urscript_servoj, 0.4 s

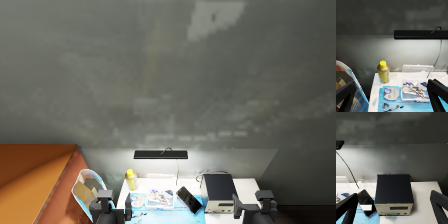R joints 31 -3 -2 126 -4 -26 1, 445 -234 440, 93 2 -36, 1 -100 -1, 89. L joints -31 4 3 -126 4 25 1, 445 247 444, 94 -1 -35, -1 -100 -1, 89. Torso joints -192. Base. Head 0 38. Camera 154 59 1067, 79 0 -62, 0 -100 0
servoj([0.5418, -0.0492, -0.0325, 2.1972, -0.0651, -0.4587, 0.0129]) # right
rq_move(2) # right
servoj([-0.5462, 0.0614, 0.0541, -2.1973, 0.0659, 0.4396, 0.0202]) # left
rq_move(2) # left
set_torso([-0.192])
set_base([0.000, 0.000, 0.0000])
set_head([0.0000, 0.6582])

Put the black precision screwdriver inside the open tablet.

rq_move(3) # left
set_base([0.020, 0.000, 0.0000])
